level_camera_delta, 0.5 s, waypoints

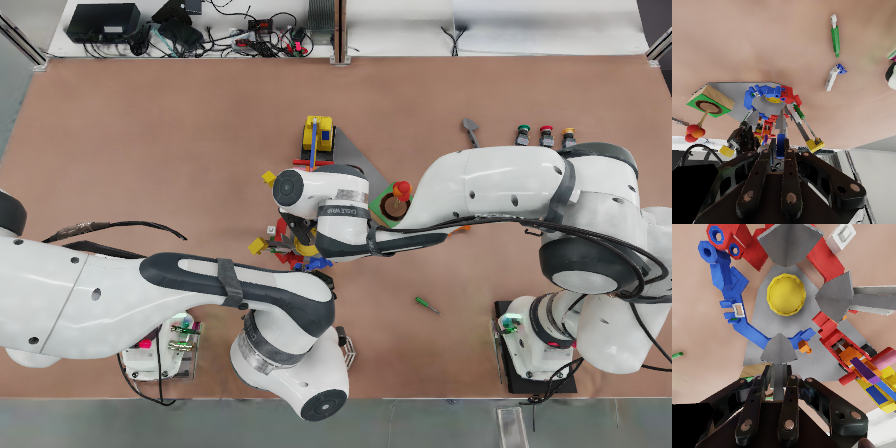R 2 902 366, 27 93 23, -59 -4 81, 26. L -87 786 172, -19 70 69, -96 1 -27, 13. Camera 1058, 0 94 34, 100 0 0

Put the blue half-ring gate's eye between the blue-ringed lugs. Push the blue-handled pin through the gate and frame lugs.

R482502505499501492474 L500500500500500500487
